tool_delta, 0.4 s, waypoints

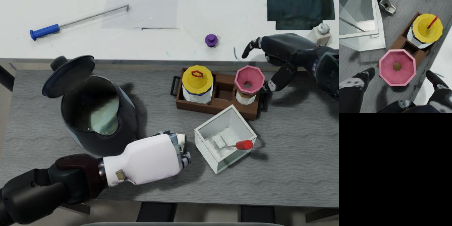R 110 775 332, -41 89 -19, -43 -1 90, 72, tips -1 87 171, -5 175 179, -10 98 117, -31 99 119, -48 100 120. L -57 828 190, 23 79 56, 97 -20 -12, 34, tips -8 109 159, -6 168 167, 8 110 110, 33 113 109, 41 115 111. Camera 849, -8 95 31, 100 8 0

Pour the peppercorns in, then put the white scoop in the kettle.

R444497468499499501506t500500500i500500500 L473492520511497518497t500501500i500500500m500500500
